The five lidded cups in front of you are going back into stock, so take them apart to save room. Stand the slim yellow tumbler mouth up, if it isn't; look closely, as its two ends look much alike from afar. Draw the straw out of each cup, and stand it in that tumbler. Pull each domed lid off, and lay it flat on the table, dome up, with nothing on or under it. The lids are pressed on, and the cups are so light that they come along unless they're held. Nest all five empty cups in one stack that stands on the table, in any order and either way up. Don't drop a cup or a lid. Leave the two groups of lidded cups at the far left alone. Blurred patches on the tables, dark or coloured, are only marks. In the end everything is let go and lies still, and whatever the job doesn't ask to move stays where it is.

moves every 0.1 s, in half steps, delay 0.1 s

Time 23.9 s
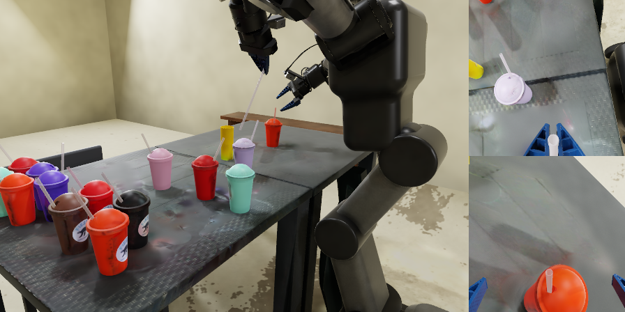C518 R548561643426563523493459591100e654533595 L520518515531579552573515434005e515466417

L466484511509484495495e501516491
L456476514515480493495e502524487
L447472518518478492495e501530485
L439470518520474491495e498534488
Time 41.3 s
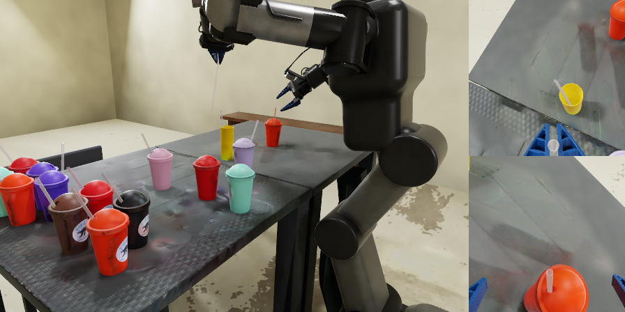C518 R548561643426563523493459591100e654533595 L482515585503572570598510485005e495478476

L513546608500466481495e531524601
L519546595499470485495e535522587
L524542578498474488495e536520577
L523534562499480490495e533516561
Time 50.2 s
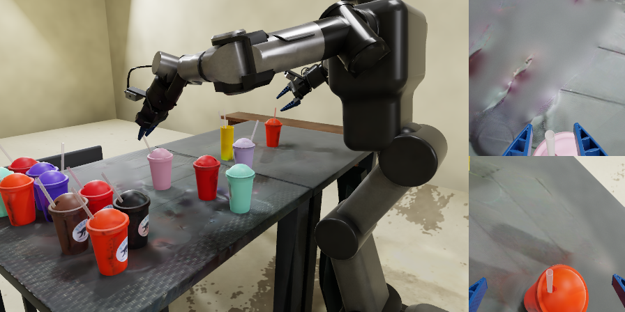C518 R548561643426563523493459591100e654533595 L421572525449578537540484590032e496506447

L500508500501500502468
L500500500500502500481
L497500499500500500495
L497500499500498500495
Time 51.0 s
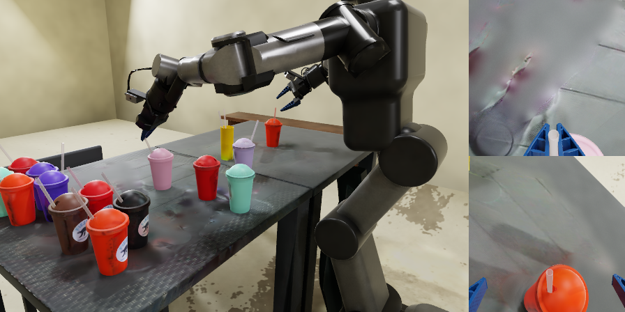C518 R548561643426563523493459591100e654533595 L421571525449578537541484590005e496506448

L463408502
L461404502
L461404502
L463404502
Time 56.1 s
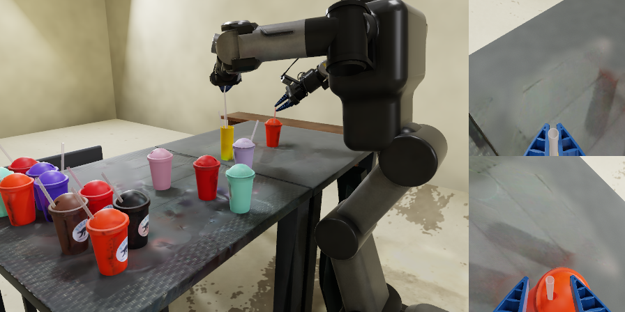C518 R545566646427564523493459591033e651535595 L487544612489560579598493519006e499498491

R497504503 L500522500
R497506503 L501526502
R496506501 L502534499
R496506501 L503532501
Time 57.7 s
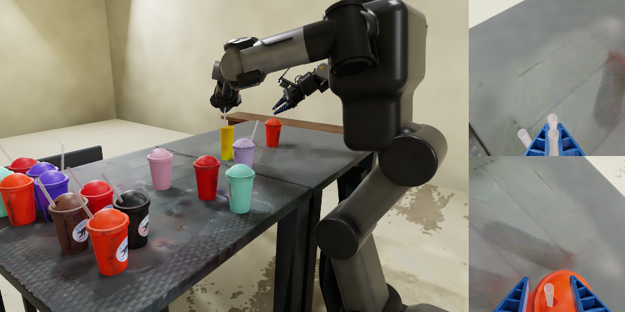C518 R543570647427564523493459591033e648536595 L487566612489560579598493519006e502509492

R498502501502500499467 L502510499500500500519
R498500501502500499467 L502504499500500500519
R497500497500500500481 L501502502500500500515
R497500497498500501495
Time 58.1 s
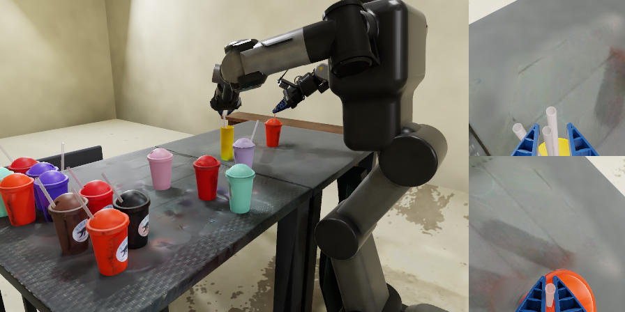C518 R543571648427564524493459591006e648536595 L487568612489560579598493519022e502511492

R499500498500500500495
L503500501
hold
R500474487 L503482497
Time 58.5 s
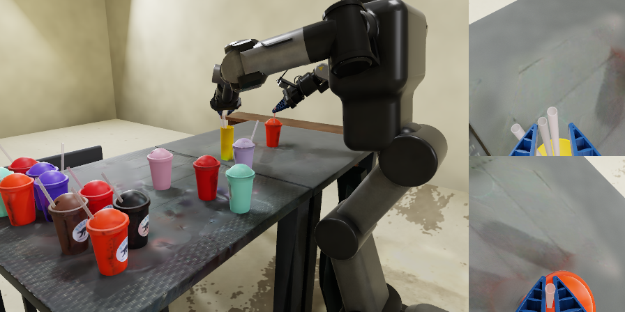C518 R542570648427564524493459591006e648536596 L487568612489560579598493519024e502510492

R498446475 L503466495
R496416470 L497446491
R497404465 L498438488
R496396463 L498434488
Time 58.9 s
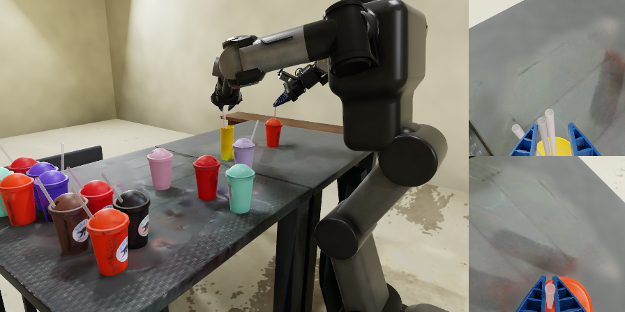C518 R542560641428565523493460592006e648533598 L488561610489560579598493519024e500507490

R496396461 L498434488
R494394470 L498434488503500501505
R494392477e500422551 L500436487503500501505
R477396480e489408556 L500438487500500500505
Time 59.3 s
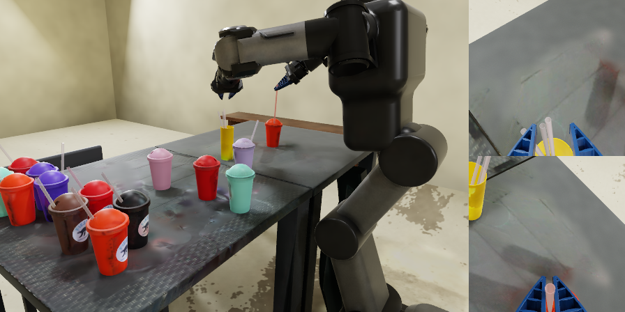C518 R542540634428565523493461592006e646526604 L488549608489560579598493519026e497501487

R460410482 L499438490
R436424471 L499436490
R424430466e425430535 L500436487
R432442468e440430528 L499446490
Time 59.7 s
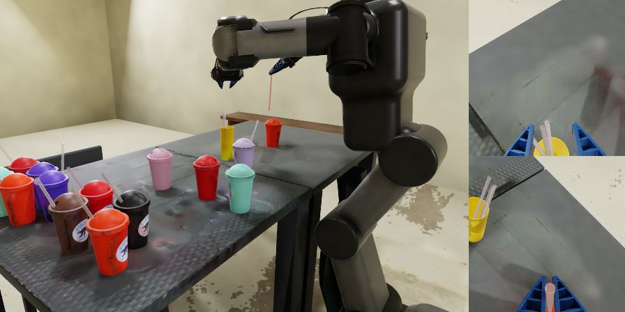C518 R532524628428565523493460591006e638512613 L489537606489560579598493518030e496495485

R449452479 L497456492
R471474489 L498476494
R488488496e492486503 L499488496
Re505490503
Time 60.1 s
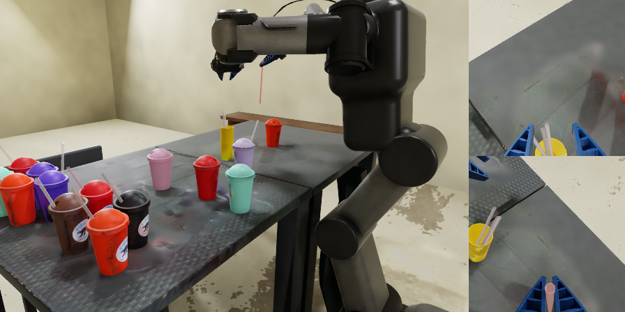C518 R524517624427565523493459591006e629504616 L489530604489560580598493518030e495491483

R501498504
hold
hold
hold
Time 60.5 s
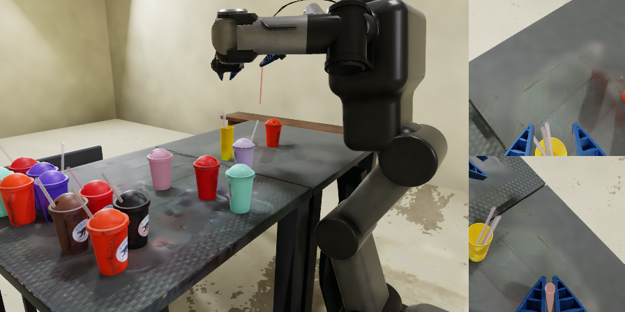C518 R524517624427565524493459591006e630503616 L489530604489560579598493518030e495491483

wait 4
L506508494499504503500e498502494
L526532470491516511500e495504478
L551564437484532520500e491508459
L574592406477546525500e487510441
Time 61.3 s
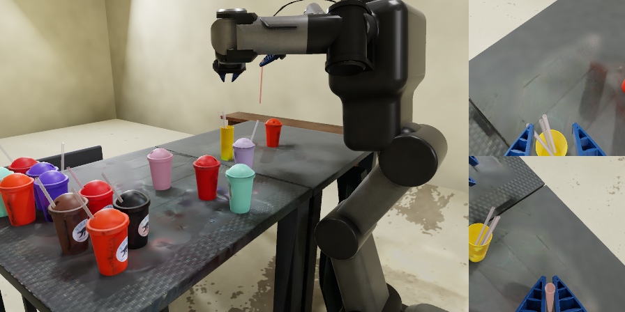C518 R524517625427564524493459591006e630503616 L493533600492562578599500510030e494492480

L588604384474554523500e488510432
L597602373473556521500e492508431
L593590374478552516500e496506436
L582570393482542510500e499504448
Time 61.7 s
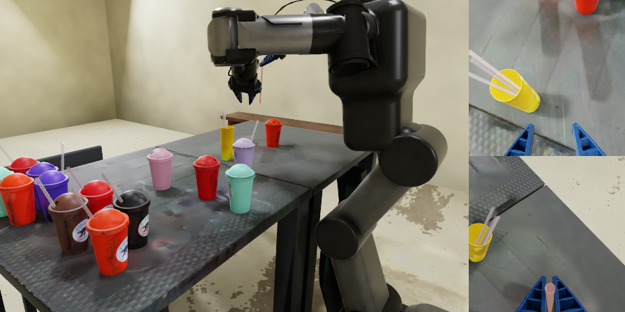C518 R524517625427564524493459591006e630503616 L511553576508574566594516470030e492493468

L553542430489526506500e499502466
L522518470496510501500e499500485
L502506493
hold
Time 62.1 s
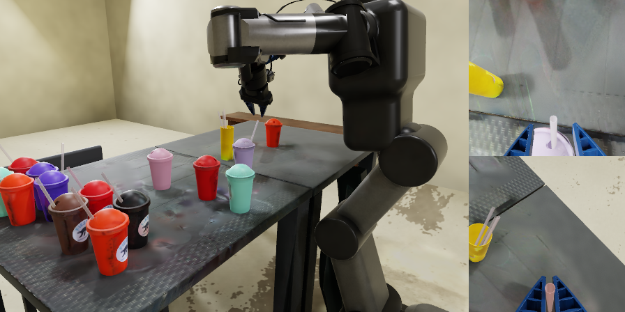C518 R524517625427564524493459591006e629503616 L520560564515579559588517455030e492493461

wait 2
R494504496496500499495e496500499
R476514485489496499495e481498500
R451526468478492499495e464494499
R432534455471490495495e447488499
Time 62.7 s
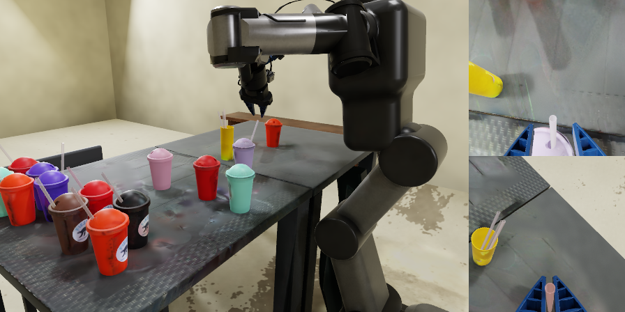C518 R520518622427566519492464593006e627502616 L520560564516579559588517455030e492493461

R418536449466492494495e432482497
R410534445466494494495e424476494
R409532448468496494495e422470488
R412524456473500494495e423464483
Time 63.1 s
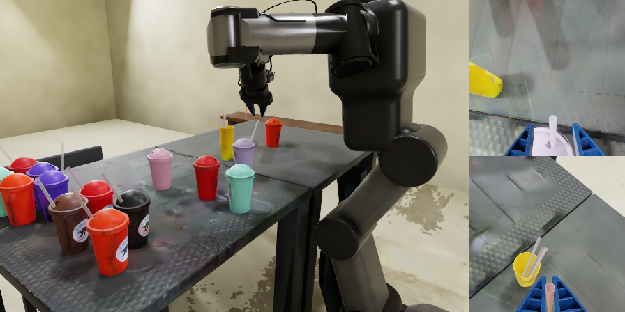C518 R504526612429571498486489598006e614499615 L520560564516579559588517455030e492493461

R418516468479504494495e429460482
R429508483484508497495e436458479
R440500497489510499495e449462479
R455498504495508497495e460470482
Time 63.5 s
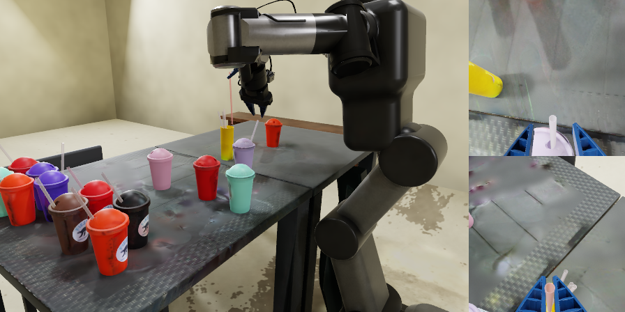C518 R488529607430571490490504599006e601491612 L520560564516579559588517455030e492493461

R473498502e475480487
R489498499e490492495
hold
hold
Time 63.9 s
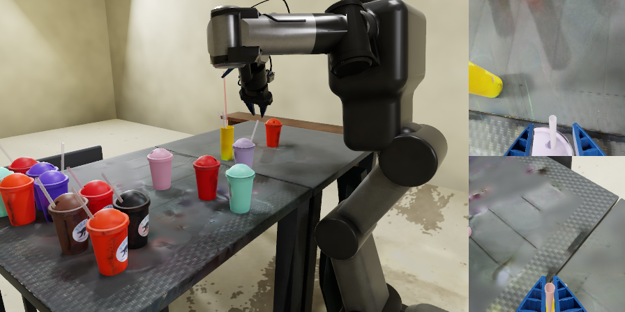C518 R484528607431572490493506600006e596488610 L520560564516579559588517455030e492493461

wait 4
R500514500 L500504500
R500524500 L501506502
R501534497 L499508504
R501534497 L499508504
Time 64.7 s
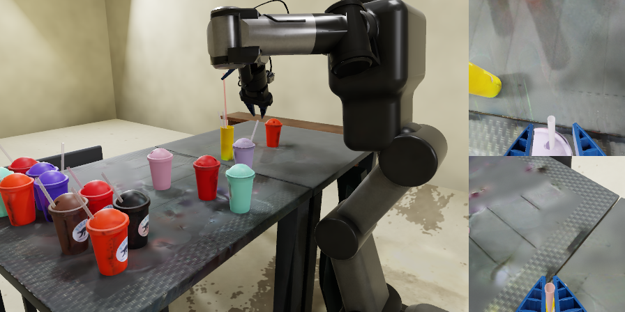C518 R484531607431572491493506600006e596489610 L520561564516579559588516455030e492494461

R501534497 L499510503
R501534497 L499510503
R501534497 L499508503
R501534497 L499508504
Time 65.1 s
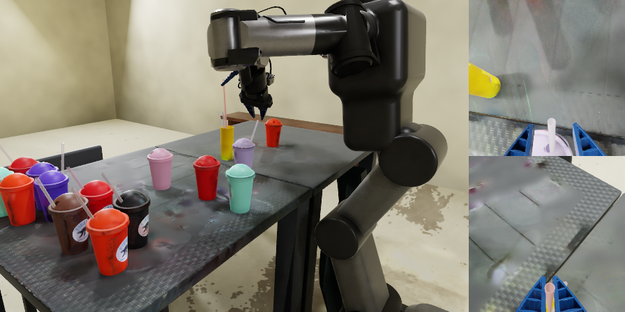C518 R483537607431572491492506600006e597492610 L520563565516579559588516455030e492495462

R501524497 L499506503
R501524497 L499506503
R501526497 L499508503
R503534497 L499508503
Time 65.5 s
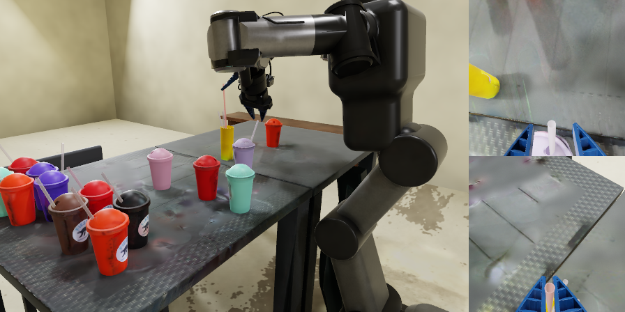C518 R483542607431572491493506600006e597494610 L520564566516579559588516455030e492496463

R501534497 L499508503
R501534497 L499508504
R501534497 L499510504
R502536499 L499510503
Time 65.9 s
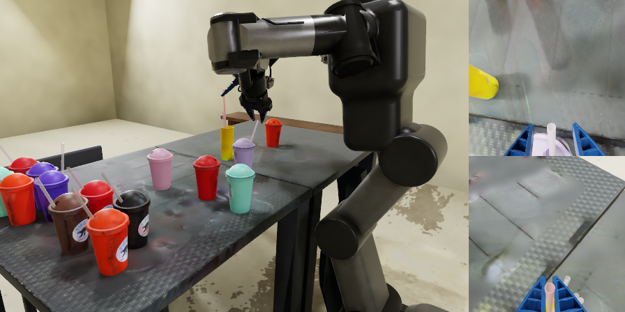C518 R483548607431572490492506600006e597497610 L520566566516579559588516455030e492497463

R502534499 L499510503
R502524499 L499506503
R502524499 L499506503
R500528500 L499506503
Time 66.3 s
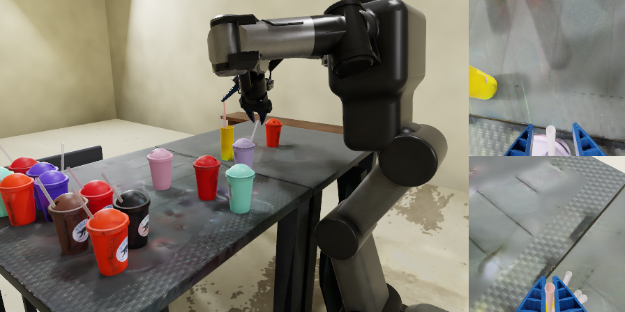C518 R483553606431572490492506600006e597500609 L520568567516579559588516455030e493498464

R502534499 L499508503
R502534499 L499508504
R502534499 L499510504
R503534501 L499510504
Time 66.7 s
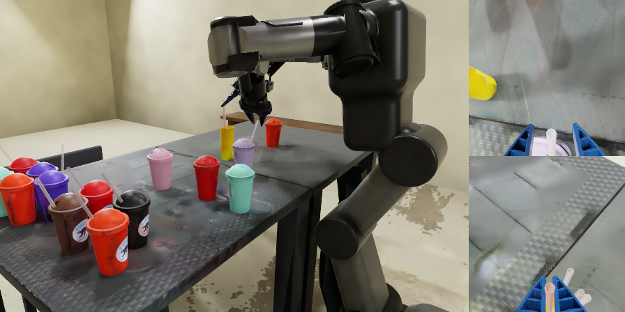C518 R483558606431572490492506600006e597502609 L520569567516579559588516455030e493499464

R502534499 L499508503
R502534499 L499508503501502502500
R502524499 L499506503
R503512501498502501519 L500502500501500502470
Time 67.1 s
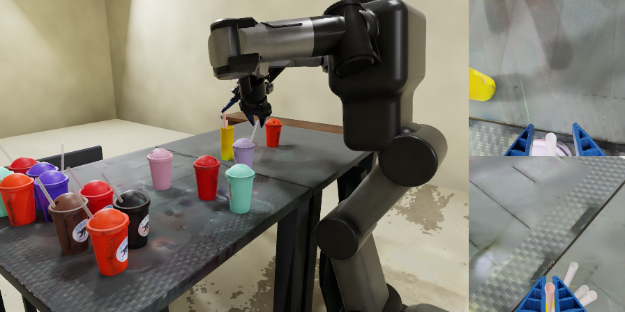C518 R483564606431572490492506600006e597505608 L520571568516579559588516455030e493500465

R500504500498502501519 L500500500501500502470
R502502499500500500515 L500500500501502502483
L498500501500502500495
L500500500500500500495
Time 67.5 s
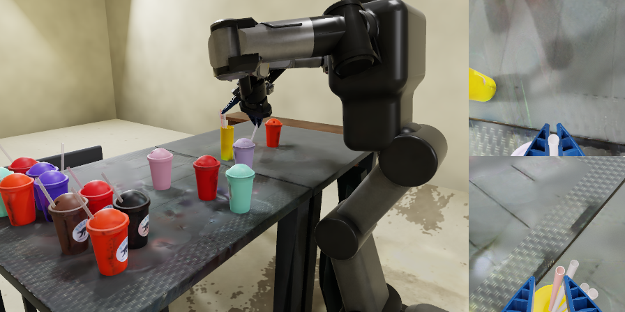C518 R483565606431571490493506600023e597506608 L520571568516579560587517454005e493500465

L500500500500498500495
hold
R506488500500500500512 L508476506
R511472501500500500512 L516452511
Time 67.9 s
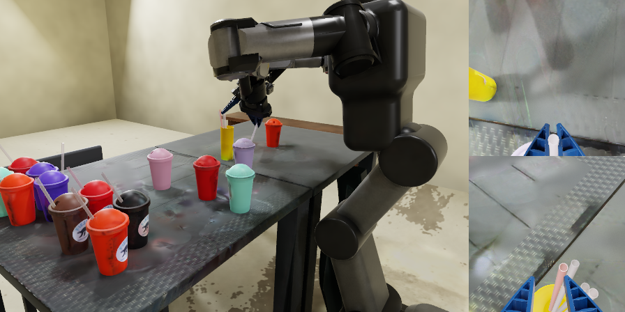C518 R484565606431571490493506600026e598505608 L520571568515579559588517455005e493499466

R514456504500500500526 L525422523
R513442502501500502521 L530412526
R515438501501500502531 L533404529
R515440501501500502521 L532404527
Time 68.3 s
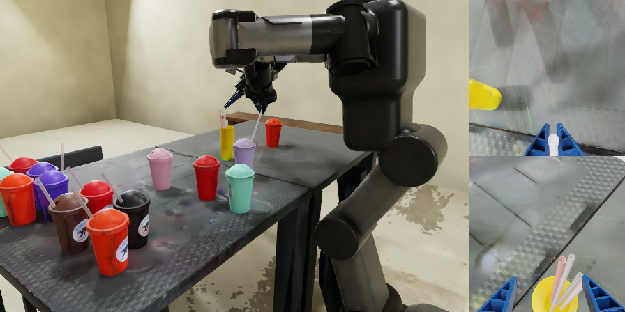C518 R487557607431572490493506600057e601501611 L525557571515579559588516455005e493493470

R515442501501500502529 L530406526
R515442501501500502520 L527406525
R511450503501500502521 L515420518
R509458501501500502512 L506434511
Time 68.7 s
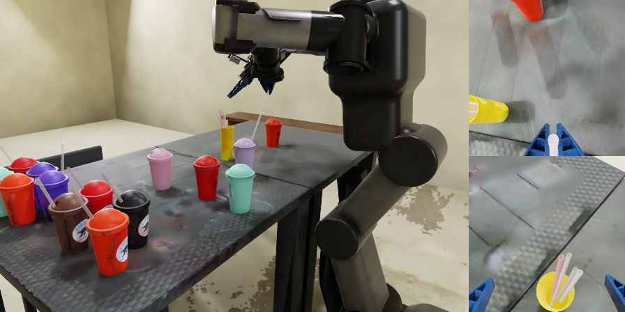C518 R491547607431572491493506600091e605496613 L530539575516579559588517455005e493485475

R504476499500500500507 L499466504
R499488498 L497484503
R497496499 L496496499
L498498501
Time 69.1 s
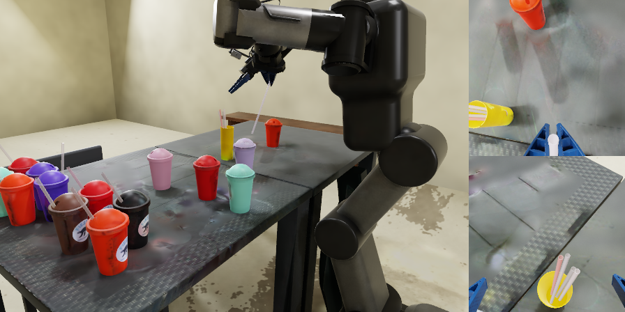C518 R492543607431572491493506600100e606494614 L531533576516579559587517454005e494482476

hold
hold
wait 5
R508510512498500501500e509506503
R532536544496504501500e535518510
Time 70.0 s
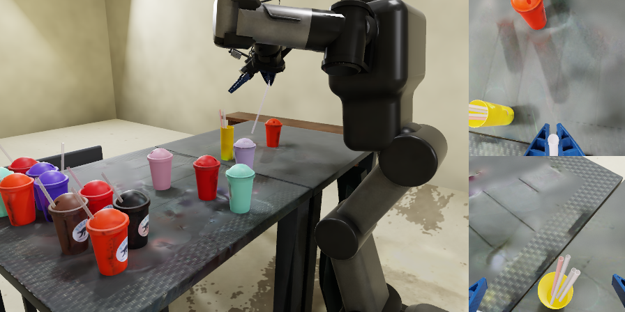C518 R492543607431571490493506600100e607495614 L531533576515579560588517455005e494482476

R569574593494512500500e566532516
R607604631493518498500e594538515
R641620653496524495500e611536510
R667620660502526493500e617526503
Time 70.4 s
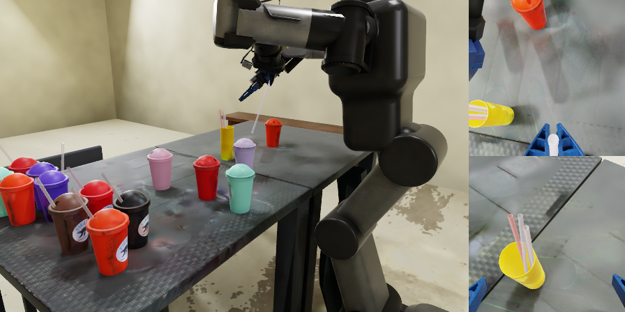C518 R506556626429570493500509600100e620499616 L531533576515579560588517455005e494482476

R681610653508526493500e614514496
R678590635514524491500e602502491
R652568603513520489500e578494489
R600540561508512491500e546494493
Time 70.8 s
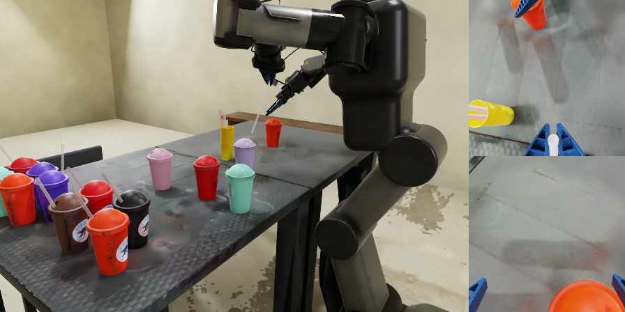C518 R539575654432573509516502599100e639502616 L531533576515579560588517455005e494482476

R544518525503506495500e520496496
R511504507
hold
hold
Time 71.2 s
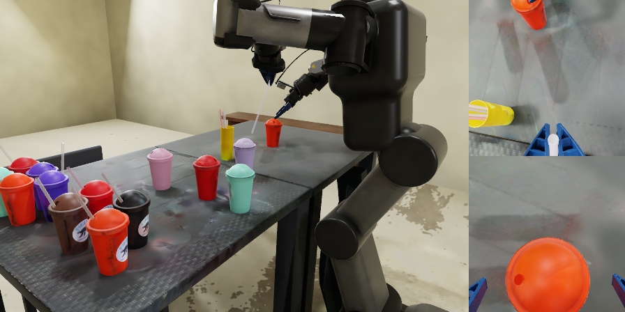C518 R548578660435574514520499598100e644501615 L531533576515579560588517455005e494482476

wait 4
L496496506e501500502
L485490526503496495495e501506510
L470482550507488489495e502512518
L454478570511484484495e504520524
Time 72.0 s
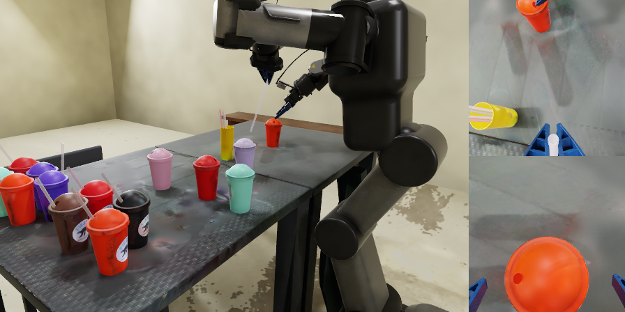C518 R548579660435574514520499598100e644501615 L528531580515577561589516457005e494482478

L439478582515480480495e506524530
L425480586516474478495e507528534
L415484581514472479495e510530537
L407492575514472479495e512530536
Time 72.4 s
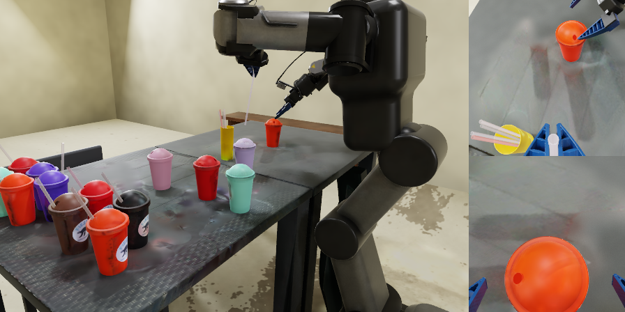C518 R548579660435574514520499598100e644501615 L515526597514568572596508473005e495487484

L408502564512472479495e511528534
L413512550510474480495e513526532
L424516538507478483495e511524526
L441518524504482488495e509518520
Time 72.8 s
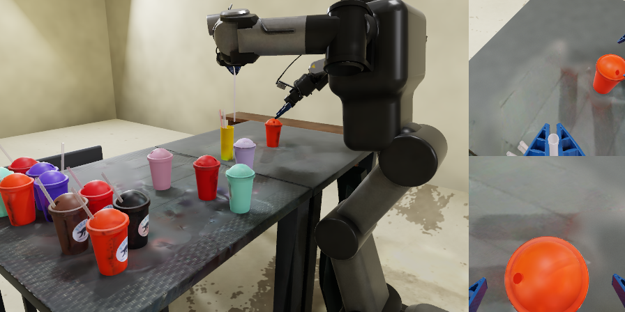C518 R548579660435574514520499598100e644501615 L496526609509560579600496492005e498492490

L466512513504490492495e506512511
L489508506e501506504
L501504502
L503504501
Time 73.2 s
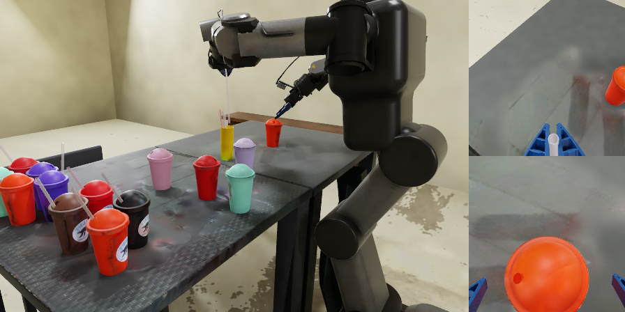C518 R548579660435574514520499598100e644501615 L490527612506558581600492498005e499494492

L503504501
L503504501
L502504499
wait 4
R497504499 L500512500
R497508499 L500524500
R496510499 L500532500
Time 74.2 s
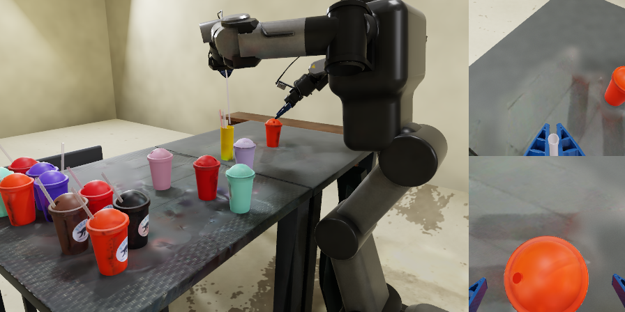C518 R548579660435575514520499598100e644502615 L490529612506558581600492498005e499495492

R496508501 L503532501
R496508501 L500532500
R494508502 L500532500
R494508500 L500530500
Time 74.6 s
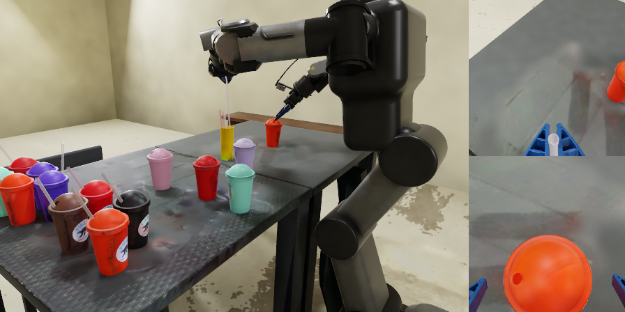C518 R548581660435575514520499598100e644503615 L490535612506558581600492498005e499498492

R494508500 L500530500
R494504502 L500522500
R494504502 L500522500
R494506502 L498526501
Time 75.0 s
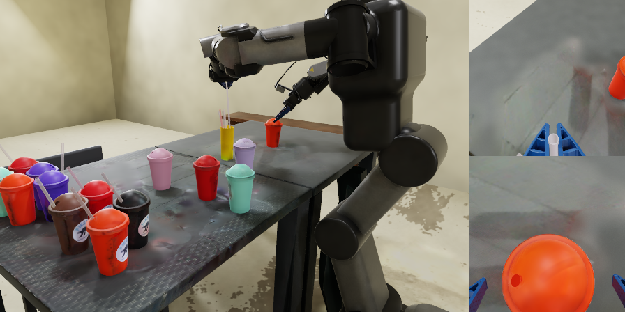C518 R547583660435575514520499598100e643504615 L490540612507558581600492498005e499500492

R494508500 L497532499
R494508500 L500532500
R492508501 L500532500
R492508503 L500532500
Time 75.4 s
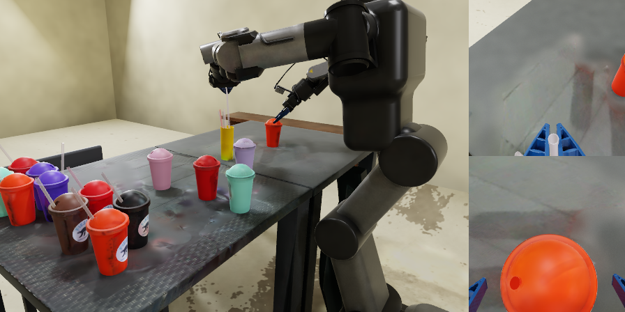C518 R546584660435575514520499598100e642505615 L490545612506558581600492498005e500503492

R494506502 L497532499
R494506502 L500532500
R494504500 L500522500
R494504500 L500522500
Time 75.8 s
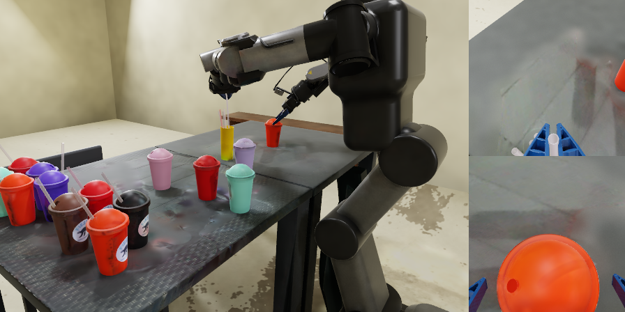C518 R546586660435575514520499598100e641507614 L490551612507558581600492498005e501506492

R494506502 L498524501
R494508502 L500532500
R492506501 L500532500
R492506501 L500532500
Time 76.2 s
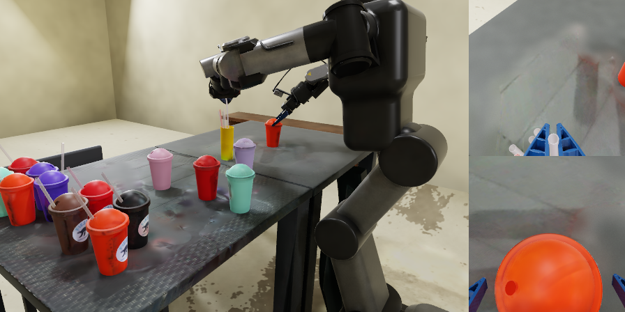C518 R545588660435575514520499598100e640508614 L490556612506558581600492498005e502509493

R492506501 L500530500
R494508500 L500530500
R494508500 L500530500
R494504502 L500520500
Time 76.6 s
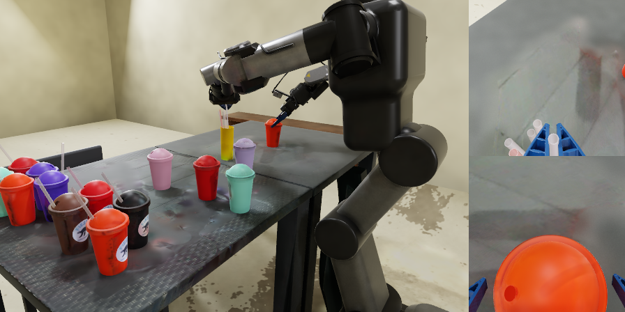C518 R544589660435575514520499598100e639509614 L490563612506558581600492498005e503512493

R496500501501498502460 L500508500499498498519
R498498501501498502460 L501500502500498500519
R498500501500500500460 L501498502500500500515
R498500501500500500460
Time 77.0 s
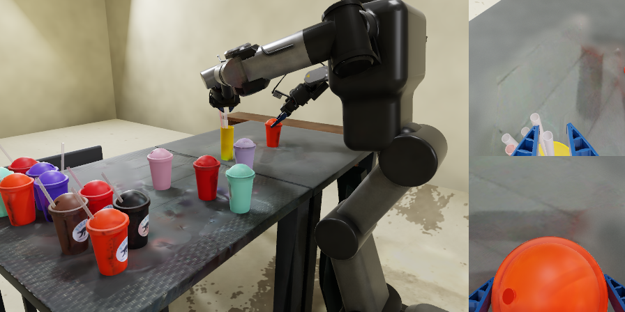C518 R544590660434574514519499598085e638510614 L490565612506559581600492499022e503513493

R498500501500500500460
R500500500500500500460
hold
R500480500 L500470494500500500517
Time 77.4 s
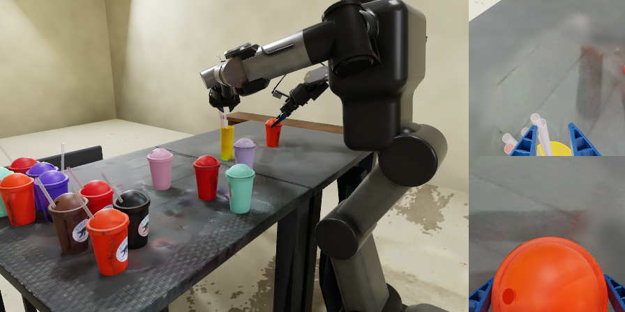C518 R544590660434574514519499598085e638510614 L490564612506559581600492499023e503512493

R500460500 L499442485500500500517
R499436503 L496412480501502504533
R498428501 L496402476501502502525
R497424503 L496394476501500502538
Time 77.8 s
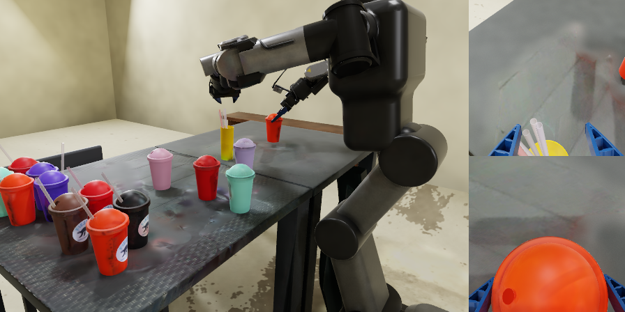C518 R544581660435574513520500598085e640505615 L490552609507559581600491498055e500507489

R496424501 L496394476501500502526
R496434501 L496412480501500504528
R497446503 L495428485501500502516
R498470501 L499464492500500500509
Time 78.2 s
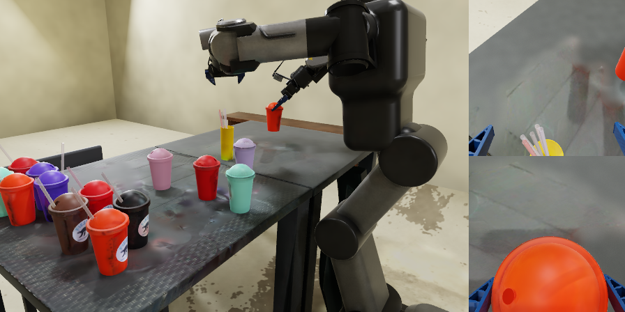C518 R544569660435575513519499598085e643497616 L490533605506559581600492499096e496497485

R498486501 L499484498
R497496499
hold
hold
